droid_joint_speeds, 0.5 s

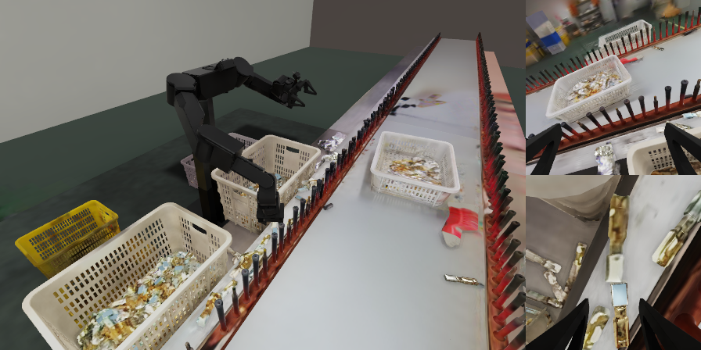R joints -73 29 96 -40 32 60 -45, 664 -312 224, -3 26 -97, 89 45 9, 50. L joints 43 -46 -44 137 13 38 -81, 535 216 555, 96 -2 -29, -12 -94 -33, 100. Torso joints 40. Base. Camera 1059 -971 980, -46 69 -56, 83 56 0

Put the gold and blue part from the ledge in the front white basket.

[0.04, -0.09, 0.06, 0.20, 0.05, -0.10, -0.10, 0.51, 0.00, 0.00, 0.00, 0.00, 0.00, 0.00, 0.00, 0.01, 0.000, 0.000, 0.000, 0.000]
